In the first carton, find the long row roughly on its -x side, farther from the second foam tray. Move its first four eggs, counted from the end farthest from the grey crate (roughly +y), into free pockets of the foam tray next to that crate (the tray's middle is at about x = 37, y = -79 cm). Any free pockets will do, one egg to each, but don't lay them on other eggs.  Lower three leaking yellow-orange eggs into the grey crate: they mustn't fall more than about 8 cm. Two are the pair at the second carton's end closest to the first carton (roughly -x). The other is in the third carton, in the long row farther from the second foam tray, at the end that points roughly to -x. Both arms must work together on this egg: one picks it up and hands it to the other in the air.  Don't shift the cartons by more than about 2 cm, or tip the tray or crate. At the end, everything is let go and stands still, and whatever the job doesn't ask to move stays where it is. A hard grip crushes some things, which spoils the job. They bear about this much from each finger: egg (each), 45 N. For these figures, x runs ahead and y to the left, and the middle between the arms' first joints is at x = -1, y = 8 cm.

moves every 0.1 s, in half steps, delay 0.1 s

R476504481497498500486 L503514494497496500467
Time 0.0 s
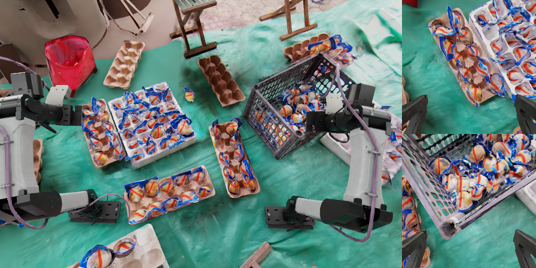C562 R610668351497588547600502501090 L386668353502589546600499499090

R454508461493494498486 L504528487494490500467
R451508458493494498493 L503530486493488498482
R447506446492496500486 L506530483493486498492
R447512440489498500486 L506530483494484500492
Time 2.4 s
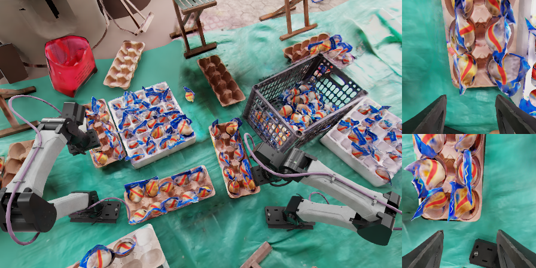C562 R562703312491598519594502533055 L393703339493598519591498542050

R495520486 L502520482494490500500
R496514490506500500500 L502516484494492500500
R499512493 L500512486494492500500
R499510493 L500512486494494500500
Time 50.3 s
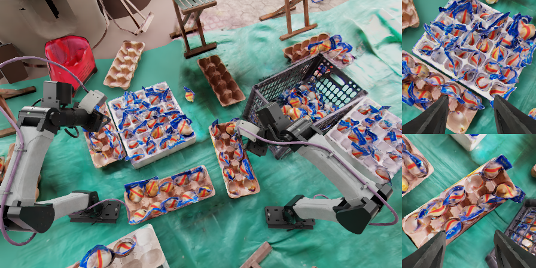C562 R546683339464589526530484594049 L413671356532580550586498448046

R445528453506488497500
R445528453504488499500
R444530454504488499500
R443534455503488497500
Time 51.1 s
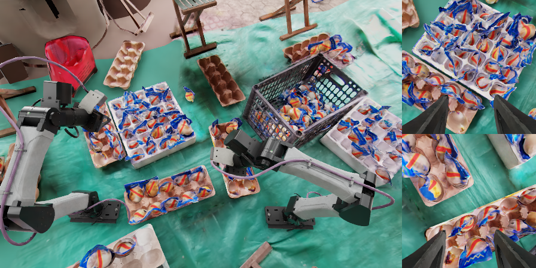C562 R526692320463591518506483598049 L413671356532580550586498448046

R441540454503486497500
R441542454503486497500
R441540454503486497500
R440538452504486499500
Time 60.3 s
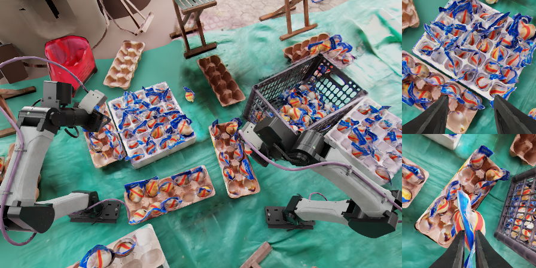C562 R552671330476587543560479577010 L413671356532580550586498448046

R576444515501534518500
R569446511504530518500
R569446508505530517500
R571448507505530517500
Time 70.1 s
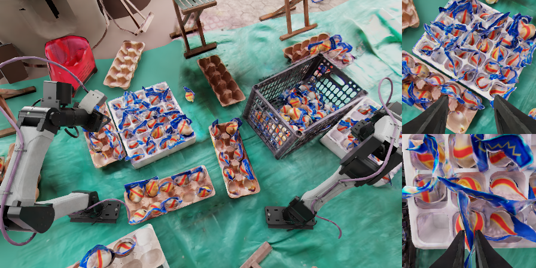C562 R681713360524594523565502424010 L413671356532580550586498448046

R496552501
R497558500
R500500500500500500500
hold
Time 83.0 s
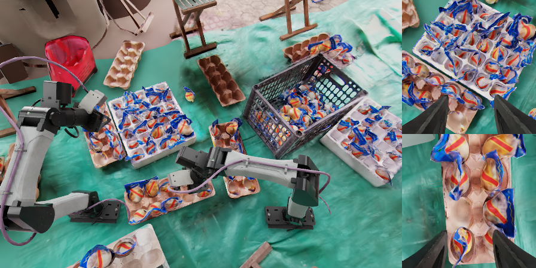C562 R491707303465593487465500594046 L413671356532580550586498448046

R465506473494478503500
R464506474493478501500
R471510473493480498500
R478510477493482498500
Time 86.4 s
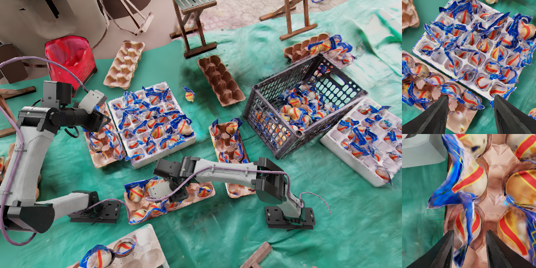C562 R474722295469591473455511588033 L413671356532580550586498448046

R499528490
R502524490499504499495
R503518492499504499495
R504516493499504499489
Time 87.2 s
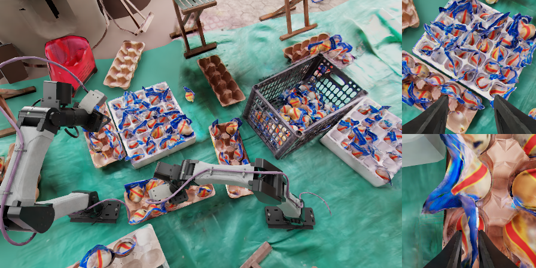C562 R474725294469591473456511589016 L413671356532580550586498448046

hold
hold
hold
hold
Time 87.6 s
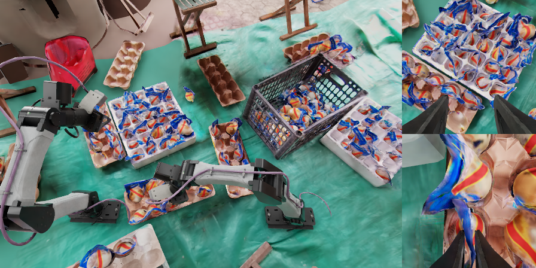C562 R474726293469591473457512589010 L413671356532580550586498448046

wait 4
R496474501501500504500
R491448506503500509500
R491426506503500509500
R490404504503500509500
R490380504501500510500
R496370504503500509500
R522362512501506507500
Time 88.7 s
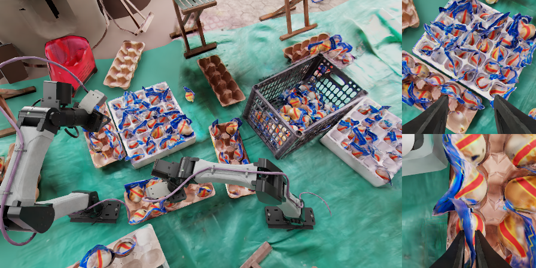C562 R473719294468591473457511589010 L413671356532580550586498448046

R551356520501514507500
R586362534500526506500
R603366545503534509500
R604390555503538509500
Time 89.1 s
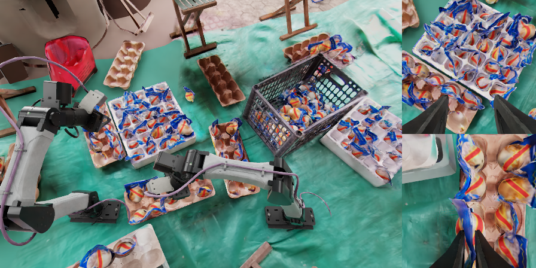C562 R478701294463589474461510592010 L413671356532580550586498448046

R595416555504538507500
R581436549503534506500
R577444548504532504500
R579442549506534506500
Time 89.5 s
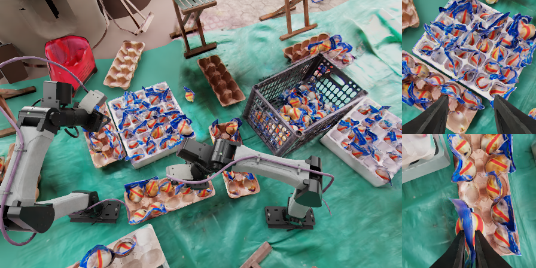C562 R491691300458589480475510596010 L413671356532580550586498448046

R581438549506534509500
R586438548506534509500
R586438548506534509500
R583444545507532507500
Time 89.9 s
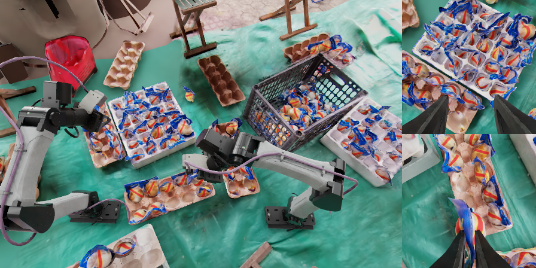C562 R504684307453588488493510599010 L413671356532580550586498448046

R586450545508532506500
R587452544507532504500
R588452545507534504500
R590452544507534504500
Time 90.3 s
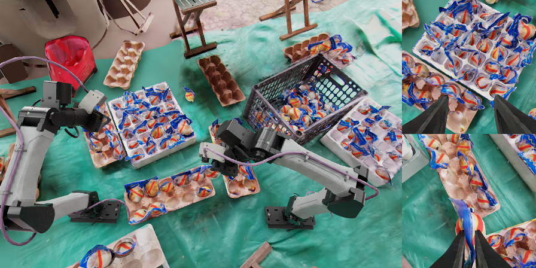C562 R516678313450586497508509599010 L413671356532580550586498448046

R593454541507534504500
R590458538507532504500
R591458537507532504500
R593460535507532504500
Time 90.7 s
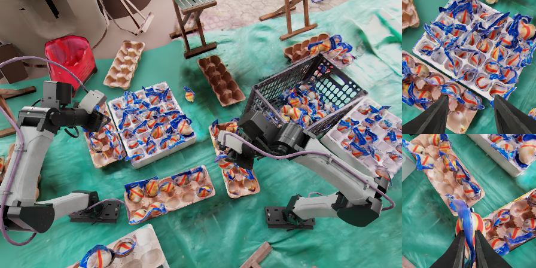C562 R528672319448585506524508597010 L413671356532580550586498448046

R591462534508532503500
R594462531508534503500
R594464528508532503500
R593464527508532503500
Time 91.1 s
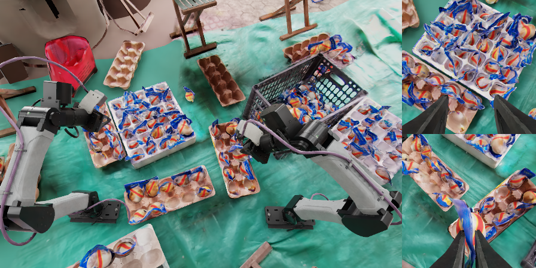C562 R540668325448584516538507592010 L413671356532580550586498448046

R592464525508532503500
R590462524510530504500
R587458521511528506500
R587454518514528506500
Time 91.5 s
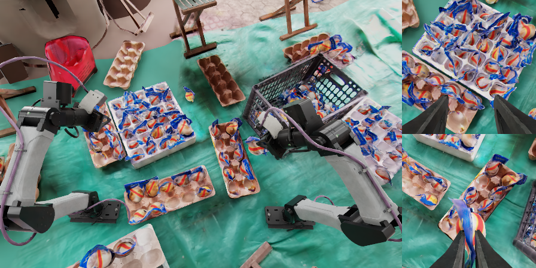C562 R554665330452584526557507582010 L413671356532580550586498448046

R585450515514526506500
R582450512515524504500
R583452511515526504500
R583456508517526503500
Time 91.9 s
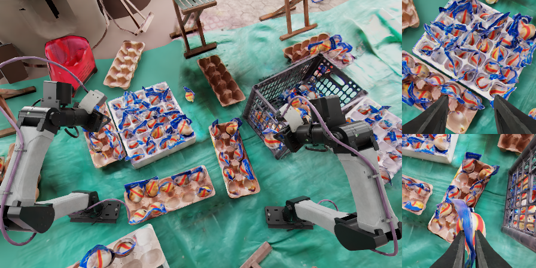C562 R569662335457582537572506569010 L413671356532580550586498448046

R578458505517524503500
R576458504518524502500
R576460504518524502500
R571462504517522500500
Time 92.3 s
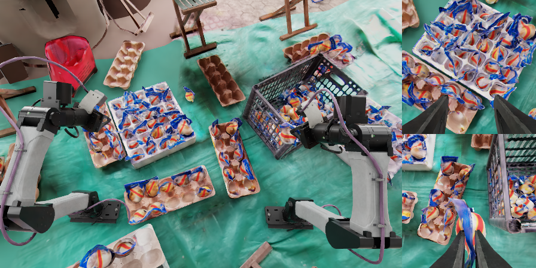C562 R583659338464580547584506554010 L413671356532580550586498448046

R572464500518524499500
R574466501517524497500
R571470501517524497500
R572474500516524496500
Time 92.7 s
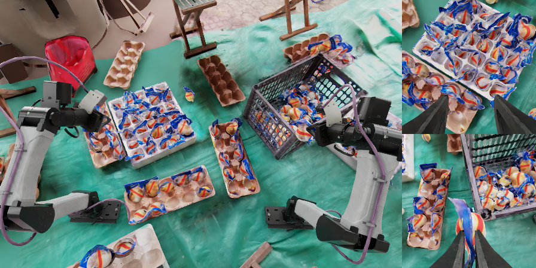C562 R598658340474578557593505536010 L413671356532580550586498448046

R575476502514524495500
R579480504514526495500
R582486507511524494500
R585488510511524492500
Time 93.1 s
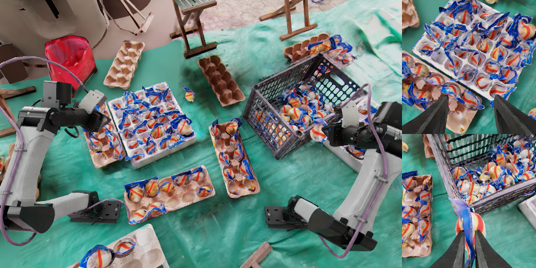C562 R610658340483577561598505521010 L413671356532580550586498448046

R585492510509524492500
R586494508509524492500
R590498507506524492500
R589500505504524490500
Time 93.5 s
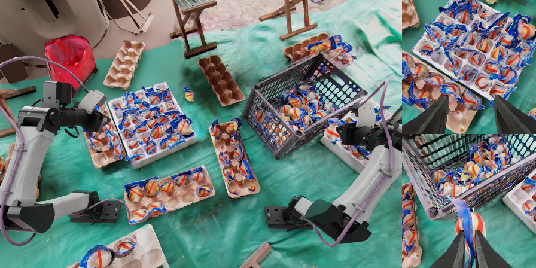C562 R625659340494577564600505502010 L413671356532580550586498448046

R590504504503524492500
R593504501502526490500
R596506498500526489500
R599510499499528490500
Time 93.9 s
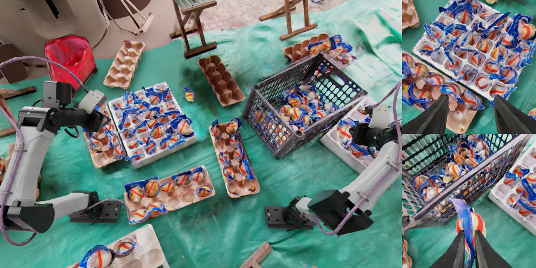C562 R638662341502578563599506489010 L413671356532580550586498448046

R600510497499528490500
R600508494497530491500
R602508493496530490500
R602506493496530490500
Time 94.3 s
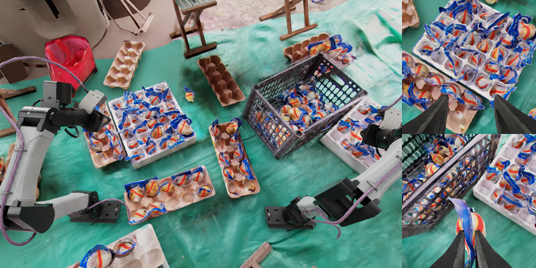C562 R650667341509580560597506478010 L413671356532580550586498448046

R603500492496530487500
R605496490497530486500
R606494489496530487500
R605496490497528489500
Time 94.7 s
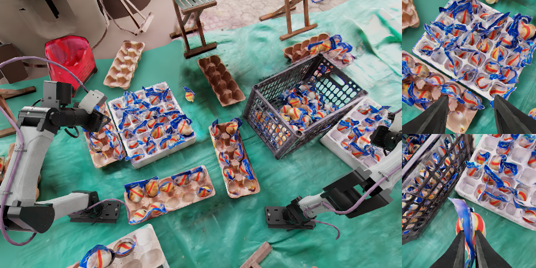C562 R664673340515583553593506463010 L413671356532580550586498448046

R606498489496528490500
R605500487496530490500
R603500486494530491500
R603502486494530491500
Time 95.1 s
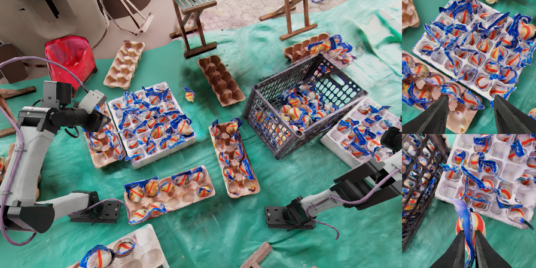C562 R678678339520586547587506452010 L413671356532580550586498448046

R605504484494530491500
R602504484494530491500
R602506482493530493500
R602508482493530493500
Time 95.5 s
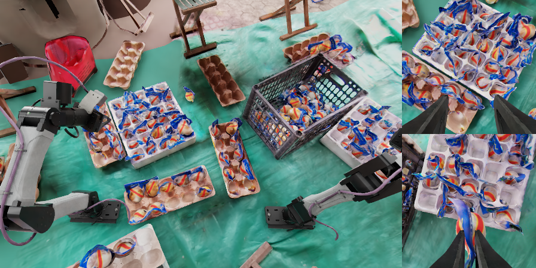C562 R691684339524588541580506441010 L413671356532580550586498448046

R601510480493528493500
R595516477493528496500
R591520476493528496500
R582518476492526497500
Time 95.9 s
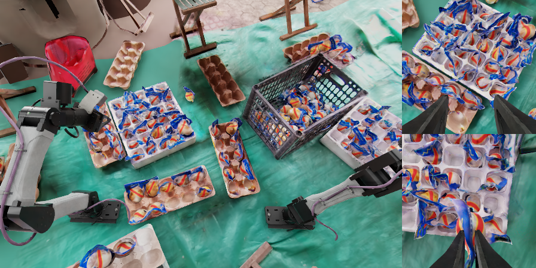C562 R705690339527590535573504431010 L413671356532580550586498448046

R561508477494522497500
R548508478494518497500
R536508476494516497500
R534508478496514496500
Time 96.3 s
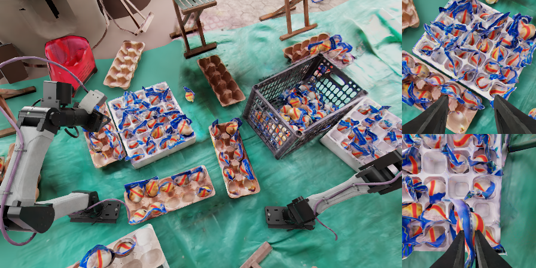C562 R713695338529591530567504425010 L413671356532580550586498448046

R536508479496512496500
R536502479497510494500
R536498482497510491500
R534494483497510491500
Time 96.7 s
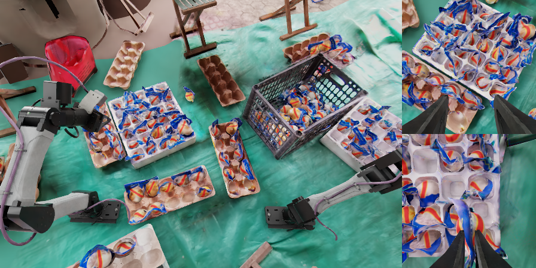C562 R715700338527592528564505423010 L413671356532580550586498448046

R534492483499508490500
R536494485499508490500
R534494483497508491500
R531490483497508491500
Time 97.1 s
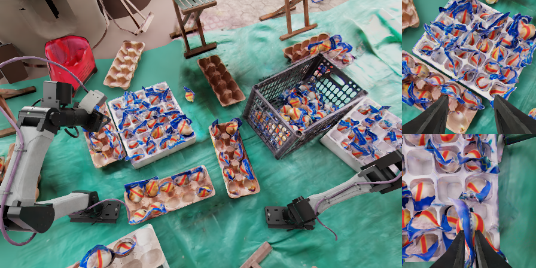C562 R716702338527592527562504422010 L413671356532580550586498448046

R529484483499506490500
R523480483499506490500
R521478482499506490500
R521478482499504490500
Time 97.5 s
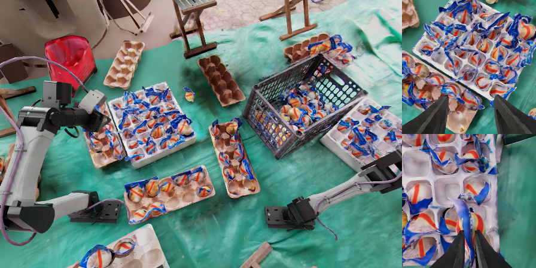C562 R717703338527592527562504421010 L413671356532580550586498448046

R520480483499504490500
R520480486499504490500
R514480492499502493500
R507482499
R501490501
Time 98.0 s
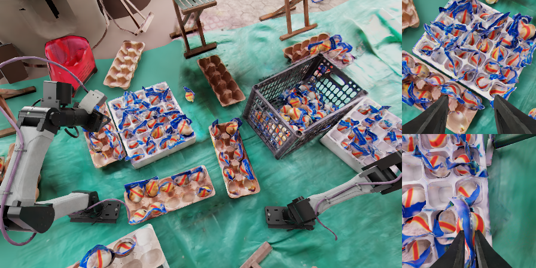C562 R720702335531592525560502420010 L413671356532580550586498448046

R494504500
R494508500
R494508500
R494506500
R494506500
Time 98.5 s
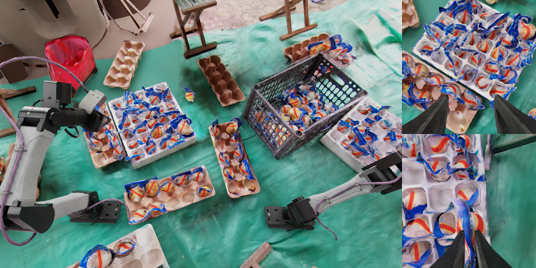C562 R721700336533591526560501420010 L413671356532580550586498448046

R496506501
R499504501
R500504500
hold
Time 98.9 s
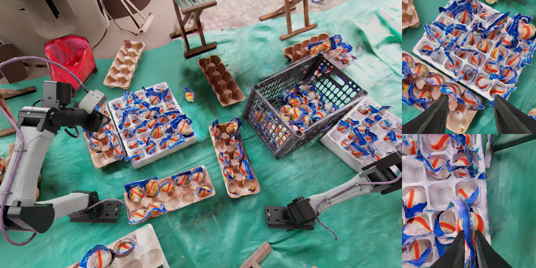C562 R720700335532591525560501420010 L413671356532580550586498448046

hold
hold
hold
hold
hold
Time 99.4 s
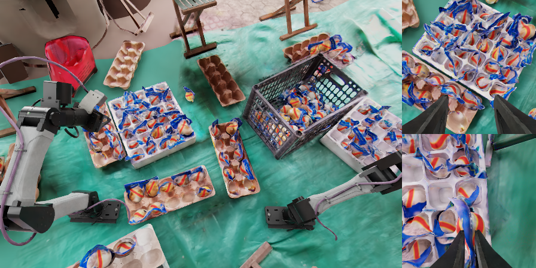C562 R720700335531592525560501420010 L413671356532580550586498448046

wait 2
R500504500
R501510499
R501516499
R500520497
R500520497
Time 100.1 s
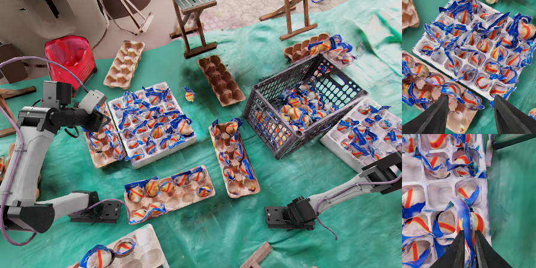C562 R720702335531592525560502420010 L413671356532580550586498448046

R501516496
R504512496
R504508496503500494500
R504504496503500494500
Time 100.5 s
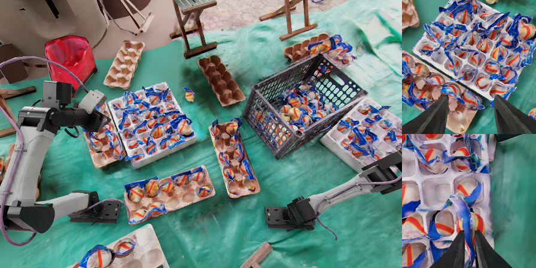C562 R720707335529593524560502420010 L413671356532580550586498448046

R504500496504502493500
R504496496504502493500
R503494497504502493500
R503490497503502492500
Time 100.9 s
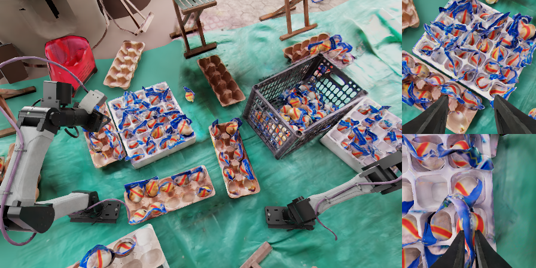C562 R720711335528593524560502420010 L413671356532580550586498448046

R503490497503502492500
R501490496504502493500
R503488497506500492500
R503486497506502492500
